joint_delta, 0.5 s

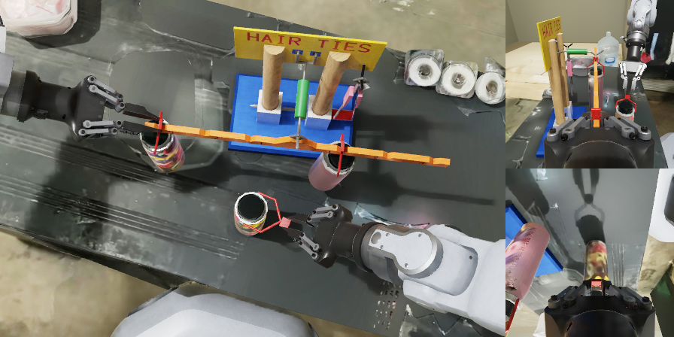R joints 9 44 -102 102 -129 0 -3, 306 -44 155, 11 64 -76, -99 17 0, 15. L joints 36 -25 32 -80 -44 -24 51, 383 182 265, 14 -90 -41, -99 -16 1, 15. Camera 165 -23 1134, 21 6 -98, 26 -97 0

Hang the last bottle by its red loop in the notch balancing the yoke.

R453507567650698680221485 L500500500500500500500485
